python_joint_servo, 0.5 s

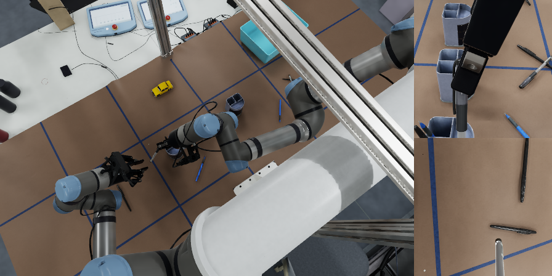R joints 19 -16 75 -70 88 -95, 414 315 308, 35 52 -78, 1 83 56, 10. L joints -68 -88 -102 -173 -156 -4, 389 418 304, -1 -70 -71, -100 1 1, 32. Camera 61 329 1361, 25 -17 -95, -56 -83 0
right.servo_j([0.335, -0.280, 1.314, -1.223, 1.530, -1.652])
right.gripper.move(0.010)
left.servo_j([-1.183, -1.543, -1.786, -3.027, -2.730, -0.078])
left.gripper.move(0.032)

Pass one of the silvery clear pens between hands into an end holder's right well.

right.servo_j([0.464, -0.038, 0.999, -1.762, 1.652, -1.874])
right.gripper.move(0.000)
